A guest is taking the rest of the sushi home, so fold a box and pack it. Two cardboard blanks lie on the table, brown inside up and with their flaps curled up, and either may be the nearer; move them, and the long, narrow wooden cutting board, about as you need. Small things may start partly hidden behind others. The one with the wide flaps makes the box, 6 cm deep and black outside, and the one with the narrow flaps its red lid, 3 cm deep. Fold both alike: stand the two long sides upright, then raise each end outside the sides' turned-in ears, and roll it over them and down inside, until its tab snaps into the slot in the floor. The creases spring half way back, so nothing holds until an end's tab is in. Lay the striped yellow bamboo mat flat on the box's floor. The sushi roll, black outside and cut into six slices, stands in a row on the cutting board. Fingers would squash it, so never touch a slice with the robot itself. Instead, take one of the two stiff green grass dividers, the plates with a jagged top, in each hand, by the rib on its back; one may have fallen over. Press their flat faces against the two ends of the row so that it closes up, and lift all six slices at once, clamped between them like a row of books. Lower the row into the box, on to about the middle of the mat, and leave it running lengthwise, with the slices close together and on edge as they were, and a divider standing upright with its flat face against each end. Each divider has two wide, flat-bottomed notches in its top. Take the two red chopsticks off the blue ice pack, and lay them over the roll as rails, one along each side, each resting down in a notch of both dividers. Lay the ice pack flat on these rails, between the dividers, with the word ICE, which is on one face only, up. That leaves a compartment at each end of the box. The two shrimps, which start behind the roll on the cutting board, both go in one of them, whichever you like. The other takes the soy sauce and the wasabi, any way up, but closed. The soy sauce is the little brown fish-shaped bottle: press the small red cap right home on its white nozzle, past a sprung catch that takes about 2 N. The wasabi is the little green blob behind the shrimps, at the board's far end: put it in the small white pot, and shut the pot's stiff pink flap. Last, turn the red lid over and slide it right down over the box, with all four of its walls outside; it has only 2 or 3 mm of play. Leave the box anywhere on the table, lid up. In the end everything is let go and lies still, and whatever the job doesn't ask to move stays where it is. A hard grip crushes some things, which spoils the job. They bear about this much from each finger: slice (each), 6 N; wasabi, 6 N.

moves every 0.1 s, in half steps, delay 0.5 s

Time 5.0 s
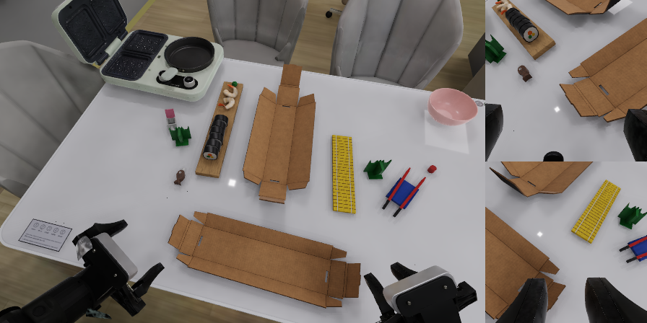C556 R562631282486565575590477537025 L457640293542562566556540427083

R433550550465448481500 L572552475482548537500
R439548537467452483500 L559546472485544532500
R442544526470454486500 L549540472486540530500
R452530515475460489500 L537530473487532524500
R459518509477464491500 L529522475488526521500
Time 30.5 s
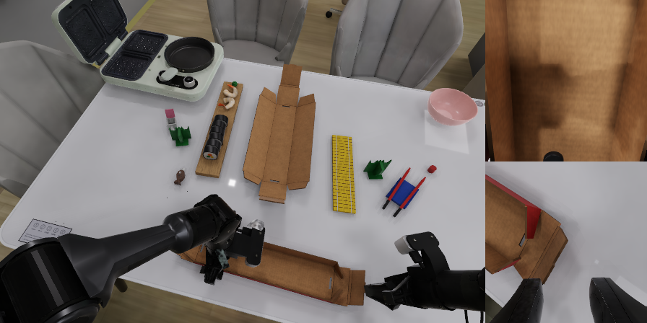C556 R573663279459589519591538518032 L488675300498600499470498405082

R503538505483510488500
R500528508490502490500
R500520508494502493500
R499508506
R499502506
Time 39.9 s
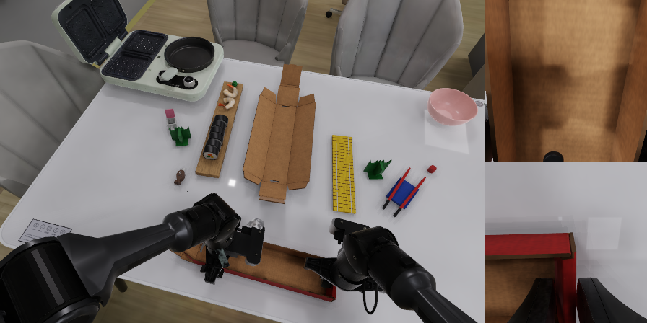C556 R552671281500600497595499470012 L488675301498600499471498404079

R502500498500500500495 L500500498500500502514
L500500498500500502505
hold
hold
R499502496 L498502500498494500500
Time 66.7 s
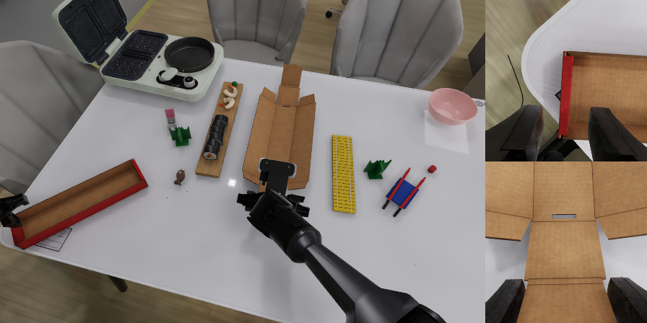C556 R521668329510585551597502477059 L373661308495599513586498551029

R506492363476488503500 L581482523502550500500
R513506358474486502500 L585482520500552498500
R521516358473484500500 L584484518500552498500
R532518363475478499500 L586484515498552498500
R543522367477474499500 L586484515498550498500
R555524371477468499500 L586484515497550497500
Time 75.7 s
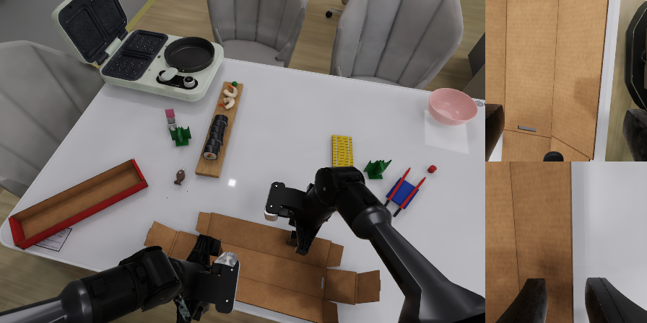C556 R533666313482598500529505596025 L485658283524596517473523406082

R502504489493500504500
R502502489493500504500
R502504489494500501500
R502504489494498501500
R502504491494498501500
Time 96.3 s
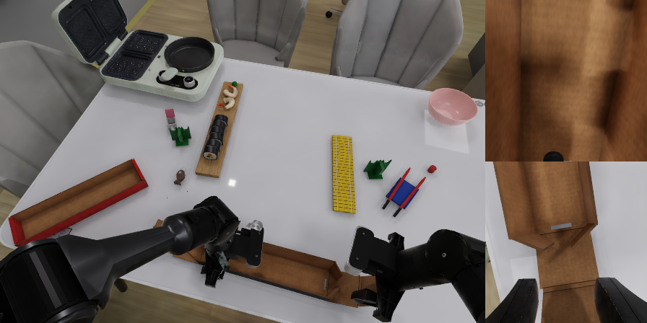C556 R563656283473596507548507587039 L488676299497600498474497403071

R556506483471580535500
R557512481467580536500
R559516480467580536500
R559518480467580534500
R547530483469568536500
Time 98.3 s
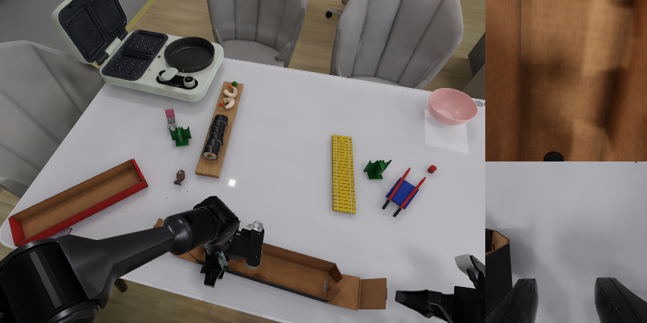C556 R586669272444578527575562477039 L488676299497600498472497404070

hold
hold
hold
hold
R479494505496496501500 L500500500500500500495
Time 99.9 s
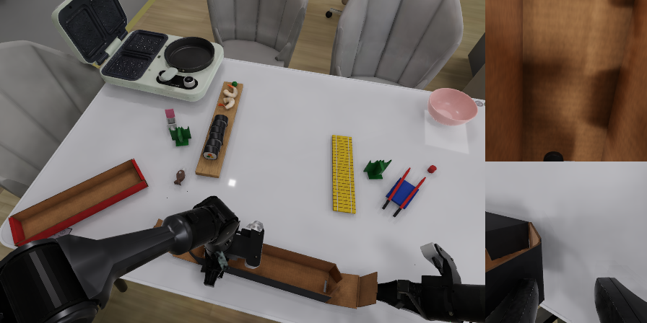C556 R569666274437576517572565477039 L488676299497600498472497404067

R436486525505502503500
R442488524505502503500
R455490520
R473494516501504485500
R482498512496504472500
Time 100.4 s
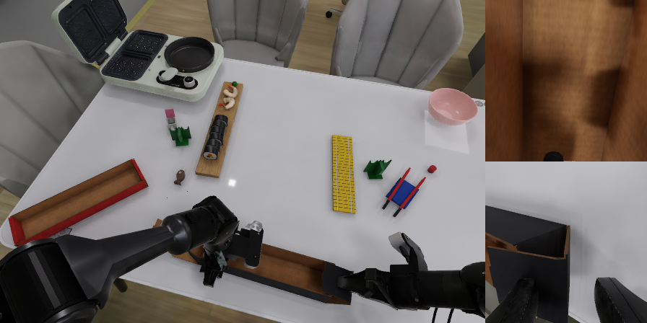C556 R555665278435575513571566476039 L487676299497600498472497404067

R492498510495502460500
R496500511494500454500
R501500512495500452500
R504500518497502451500
R506498519500504453500
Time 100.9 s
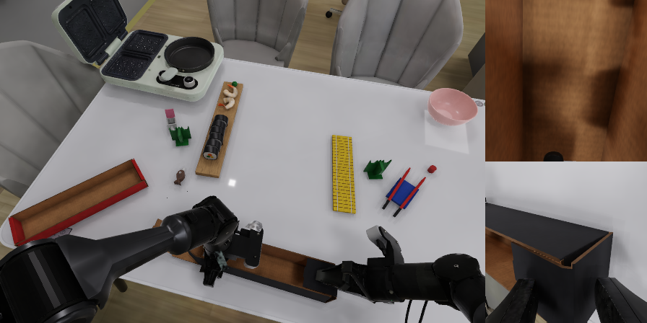C556 R546664280435575513571566475040 L487676299497600498472497404067

R510498524501504452500
R510498526503502452500
R511500528503502452500
R511506530505502460500
R510508533509502469500
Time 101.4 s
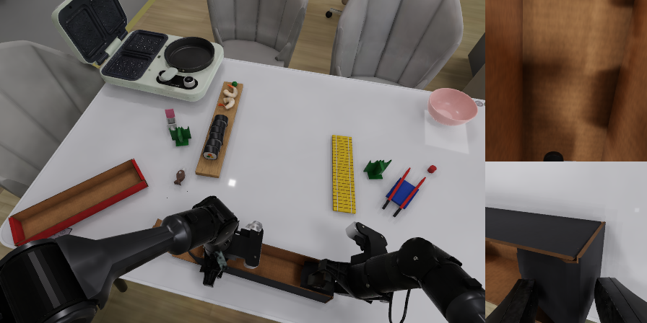C556 R545665278459591502587540471040 L487676299497600498471497404067

R508508533511500475500
R508508535512498479500
R508508535512496479500
R506504534513496485500
R503498532514496489500
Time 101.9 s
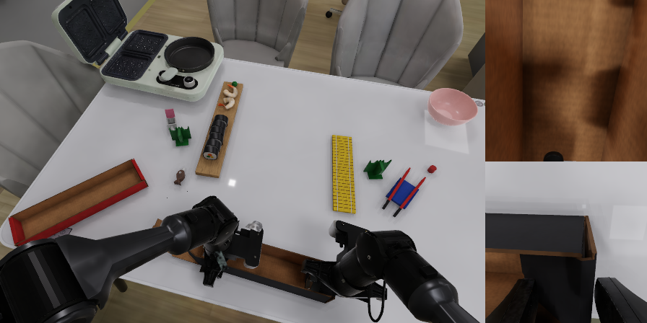C556 R545665277486599494594512469040 L487676299497600498472497404067

R503494530515496493500
R503492530515494494500
R503492530516494496500
R502492528516494496500
R502492528514496497500
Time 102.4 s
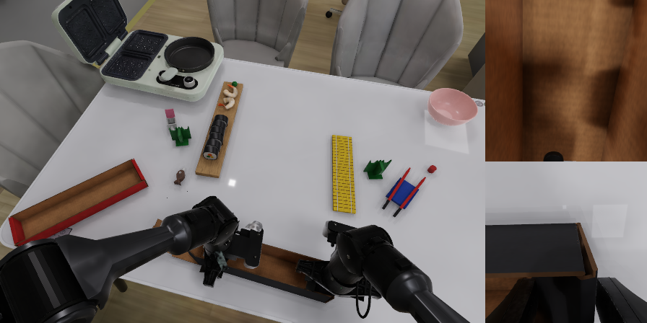C556 R546668277496600492594501467040 L487676299497600498472497404067

R501492524512498497500
R500492518508500500500
R500496510
R499496506
R499496504
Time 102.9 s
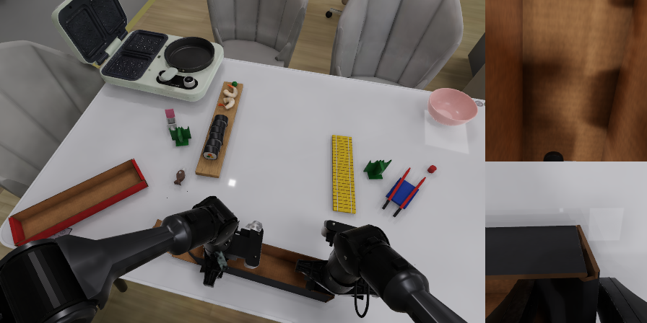C556 R546668278499600493595499469040 L487676299497600498473497404067

hold
R506498499500500500495
R512498497500500500495
R516498496500500500493
R519500494500500500493
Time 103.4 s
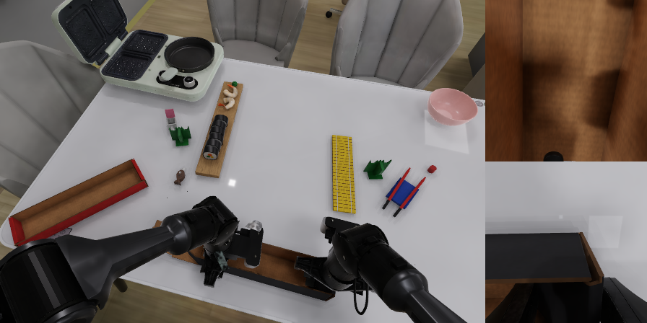C556 R546668280500600497595499470040 L487676299497600498473497404067

R521502491500500500493
R522504487498500498493
R518504488498500498493
R514504489496500499493
R510504490496498499493
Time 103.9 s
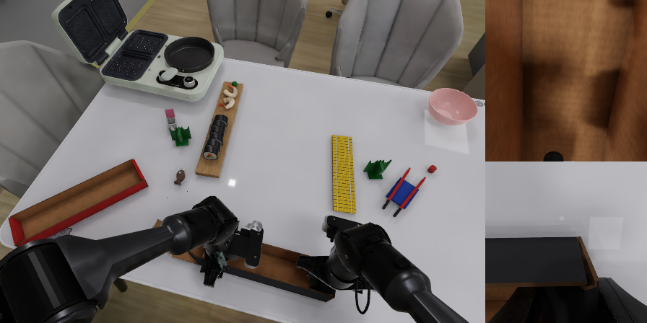C556 R547667281499600498595500470032 L487676299497600498472497404067

R510504490496498499493
R508504490498500498493
R508504490498500498494
R508504490498500498495
R506504492498500498495
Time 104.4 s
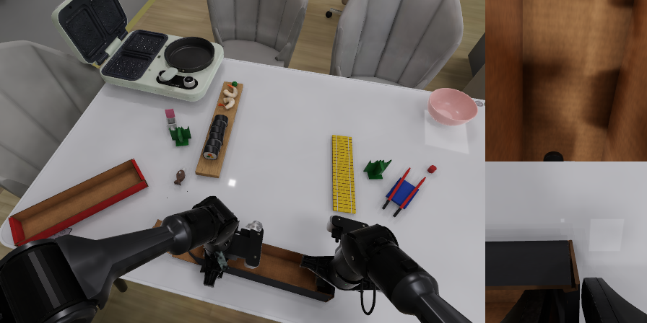C556 R549667281499600499595501469019 L488676299497600498472497404067

R505502493498500500495
R503502495498498500495
R501502496498498500495
R500502498498498500506
hold
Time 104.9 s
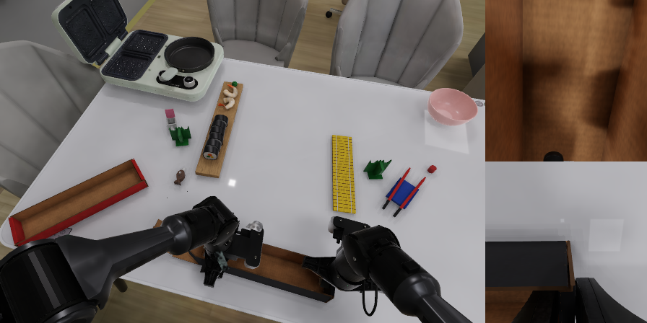C556 R549667281499600499595501469009 L488676299498600498472497404067

hold
R500500498498500500490 L498500502500498500516
L500500502500498500516
L500500502500498500510
hold
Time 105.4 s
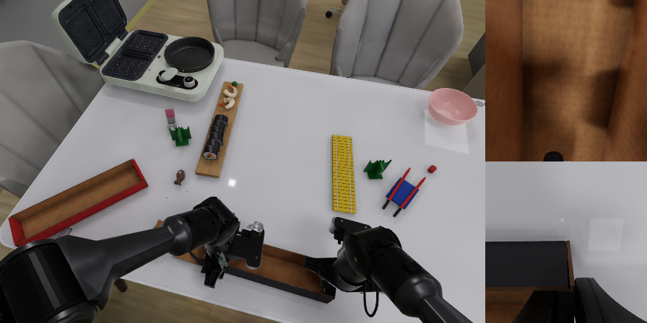C556 R550668280499600499595501469008 L488676299498600498472497404067

hold
hold
hold
L490466500
L478432503
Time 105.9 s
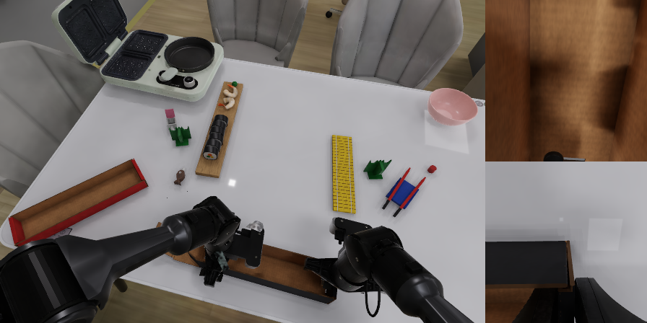C556 R550667280499600498596500470008 L488675299498600498472498404082

L453434509500502500500
L434448515
L431474514502506500500
L434490509500506502500
L453494502500506502500
L470494503
L484494500
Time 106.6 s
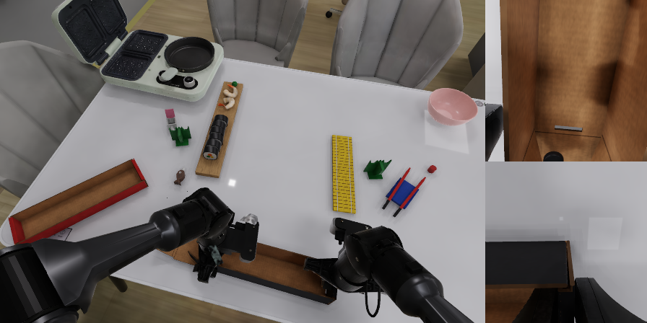C556 R550667280499600498595500470008 L484669301498600498474498404082

L489496498
L493498497
L495498497
L496498499
L496498499
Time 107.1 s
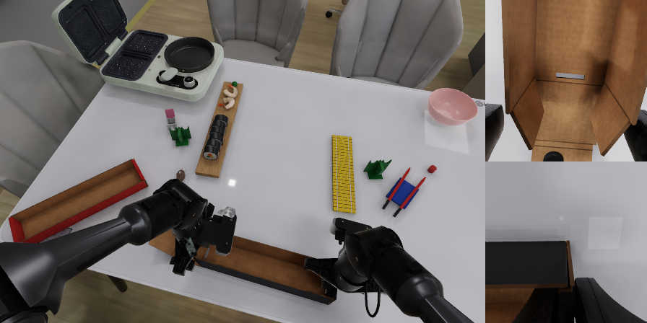C556 R550667280499600498595500469008 L474666303497600498472498404082

L498498498
hold
hold
hold
hold
L500500500500500500460
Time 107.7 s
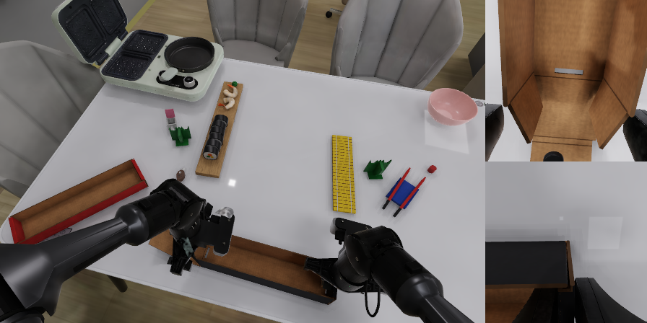C556 R550667280499600498595500469008 L473666302497600498471498404082

L500500500500502500460
L500500500500502500460
L502500498500502500477
L503500497500502500489
L503500497
L503500497
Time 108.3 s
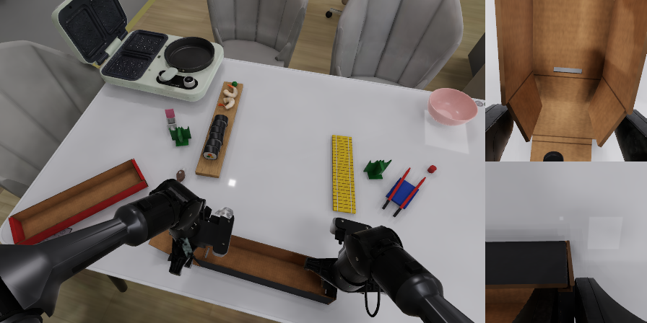C556 R550667280499600498595500469008 L473666302497600499471498404060

L503500497
hold
hold
hold
hold
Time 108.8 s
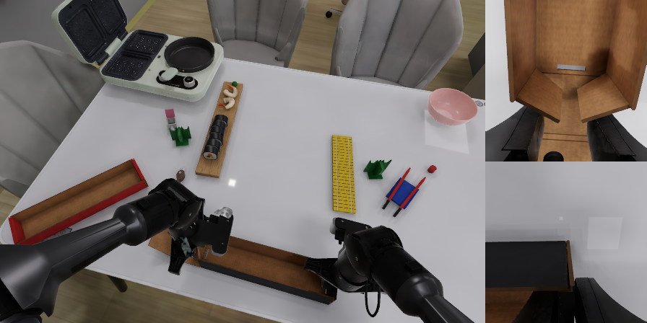C556 R550667280499600498595500470008 L472666303497600499470498405028

hold
L486468501492494475512
L472434504485488450512
L465430508478466441507
L463442510473446445500
L466462506467432454500
L468472505466428459500
L464480506463424463500
L463484508461422466500
L456492512456420471500
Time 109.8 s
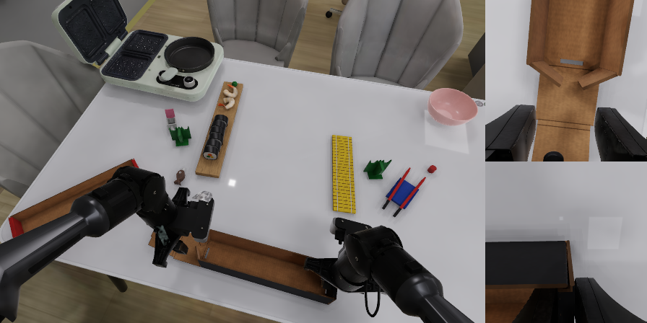C556 R550667280499600498595500469008 L469658304520598494479498402039

L450498514455420475500
L446504514452420480500
L443510513449420483500
L442514513447420481500
L441516511447420481500
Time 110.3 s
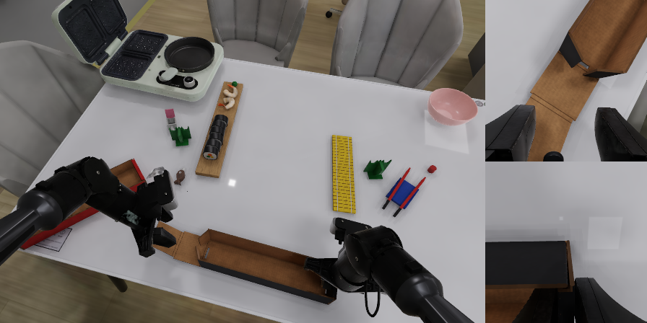C556 R550667280499600498595500469008 L462653305546588492525479405039

L453530509450430481500
L463542507454440478500
L484554502464464477500
L500560500475480479500
L508548500486490483500
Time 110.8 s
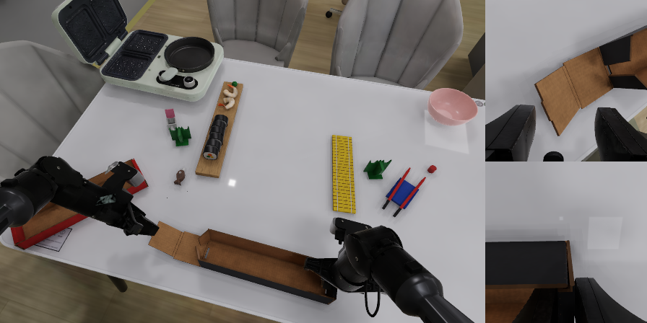C556 R550667280499600498595500469008 L451654308555583497565455439039

L508532500490494484500
L506514499493496487500
L505504497493496487500
L505500497493494489500
L505498497493494489500
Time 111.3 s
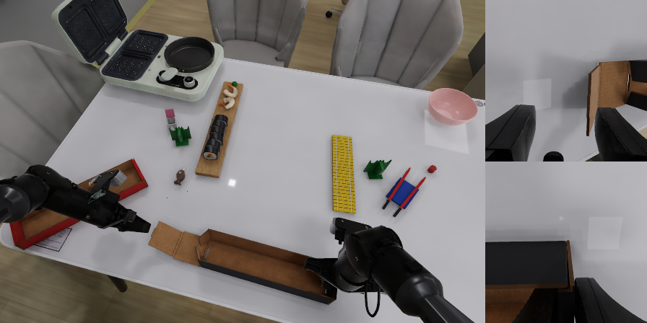C556 R550667280499600498595500469008 L445663309562579496575440471039

L505498497493494489500
L505498497493494489500
L505496495494496491500
L505496493496500493500
L505496493497500495500
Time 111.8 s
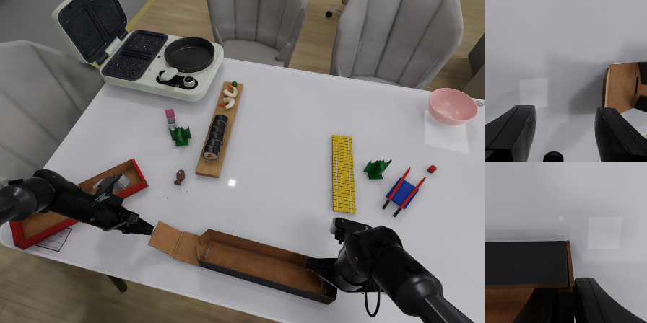C556 R550667280499600498595500469008 L446666310563578495574439471039

L503498495
hold
hold
hold
hold
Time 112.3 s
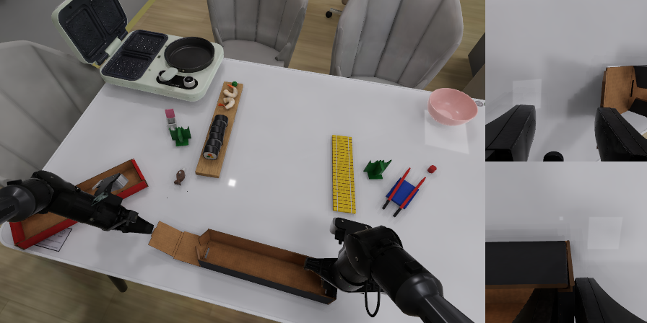C556 R550667280499600498595500469008 L446666310566575495572436475039

L490500502501500506500
L483502506502500510500
L477502507503500512500
L474500510505500513500
L474498514505498513500
L477502516508498519500
L477504517511498522500
L479506517512498524500
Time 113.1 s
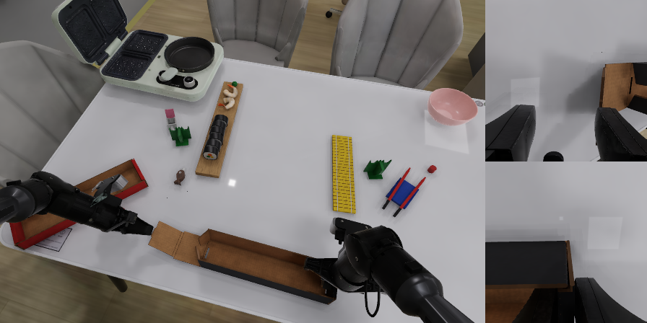C556 R550667280499600498595500469008 L446666309566575494572435475039

L485504516508500519500
L490502510507500511500
L494498510506500507500
L494498512506500507500
L494498512506500507500
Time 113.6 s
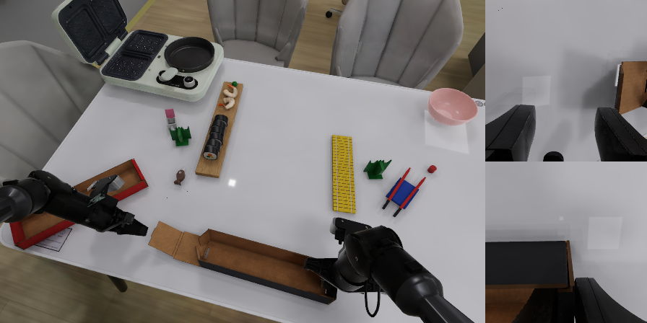C556 R550667280499600498595500469008 L442667309560580495577441475039

L494498512506500507500
L494498510506500507500
L496496509505500505500
L497498507
L499498504
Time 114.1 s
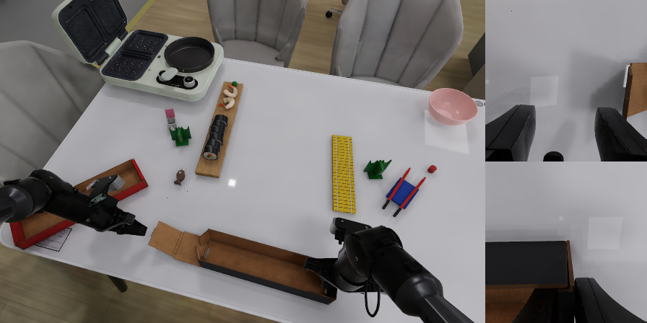C556 R550667280499600498595500469008 L441668310557582496579444474039

hold
hold
hold
hold
L508508498504498516500
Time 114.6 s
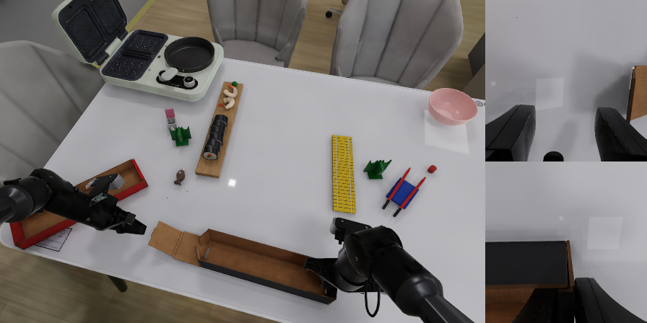C556 R550667280499600498595500469008 L440668310555584498580447473039

L516516496509498531500
L531512491504500519500
L539508483497500503500
L541494482487502480500
L543484482482502467500
L554476477479504462500
L563472477479508462500
L568480476482508473500
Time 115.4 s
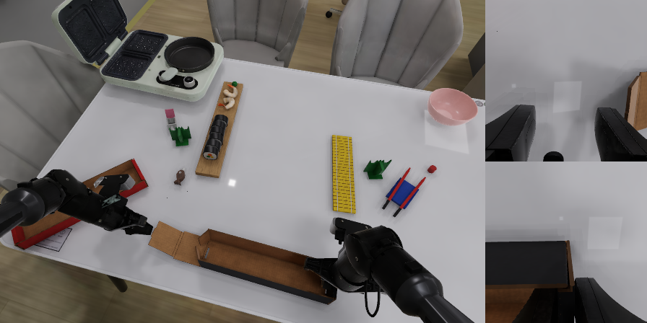C556 R550667280499600498595500469008 L444669311545589501585457470039

L574488475484508483500
L580496472485506489500
L582498471486504493500
L580500473487504495500
L579500476489502496500
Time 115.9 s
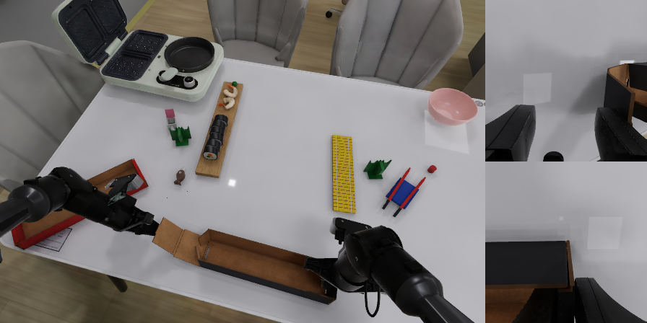C556 R550667280499600498595500469008 L453665308560580492576440473039

L579492476490500492500
L577486478491498490500
L575486477491498490500
L567490481494498491500
L554490484494498493500
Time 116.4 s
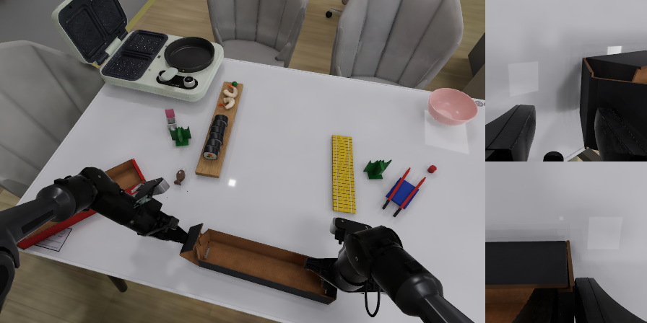C556 R550667280499600498595500469008 L468663303562577484572436473039

L535496490500498508500
L523498495503496522500
L516502496508496533500
L510504498510496537500
L508504498511498539500
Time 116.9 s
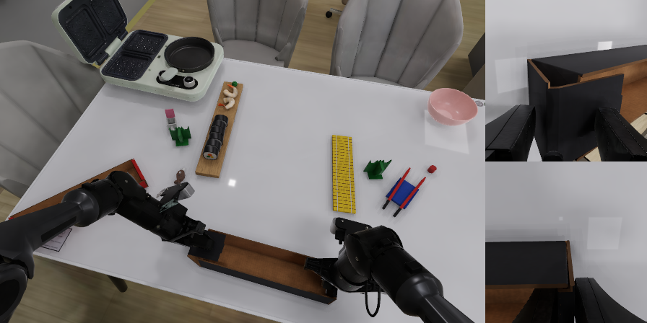C556 R551667280499600498595500469008 L481661299565574481569432474039

L506504499511498540500
L504504501511496540500
L504506501513496540500
L503508503513496540500
L501512506514498542500
